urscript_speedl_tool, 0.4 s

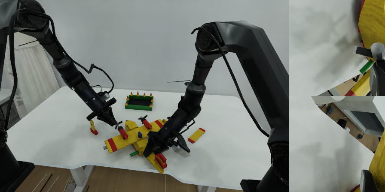R 20 468 355, -62 71 -34, -62 -71 -35, 30. L -130 416 472, 60 78 -19, 80 -60 5, 7. Camera 511, 0 52 85, 100 0 0

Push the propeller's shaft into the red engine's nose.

speedl(in_tool([0.000, 0.000, 0.000, 0.00, 0.00, 0.00]), a=5) # right
rq_move(255) # right
speedl(in_tool([-0.016, 0.010, 0.006, 0.01, 0.04, -0.03]), a=5) # left
rq_move(255) # left
